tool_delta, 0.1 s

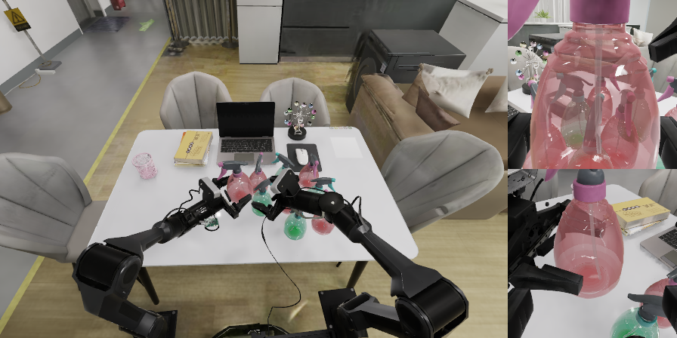R 35 591 421, -75 41 51, 54 -7 84, 89. L -51 633 466, 78 3 63, 63 0 -78, 82. Camera 864, 0 75 66, 100 0 0

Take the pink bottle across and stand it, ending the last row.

R517488492513506503501 L496518499496497498483
